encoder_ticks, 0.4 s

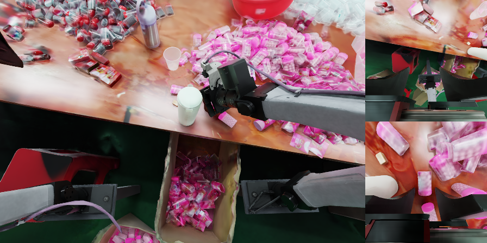R joints 31 96 46 -4 -1 -1, 315 -124 19, 50 32 -80, 53 -85 -1, 59. L joints 10 85 110 -87 6 10, 276 356 310, 48 -2 -88, -3 -100 1, 87. Camera 52 1 558, 34 -2 -94, -3 -100 1
2400,3143,2575,2007,2038,2040,59,2166,3017,3299,1060,2118,2166,87

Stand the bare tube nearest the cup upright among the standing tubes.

2403,3083,2518,2077,2053,2052,58,2166,3017,3299,1060,2118,2166,87
